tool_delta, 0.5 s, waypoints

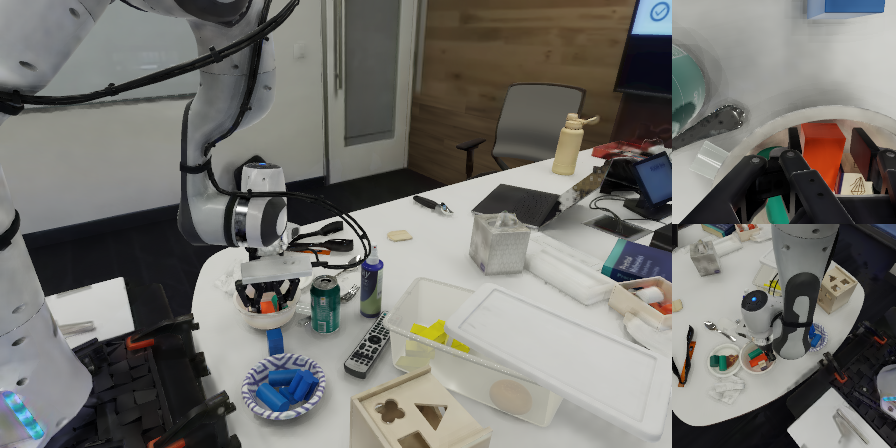R -153 591 760, -3 100 -3, -96 -3 -28, 42. Camera 628, 0 44 90, 100 1 0

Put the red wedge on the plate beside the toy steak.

R498500504501500500501
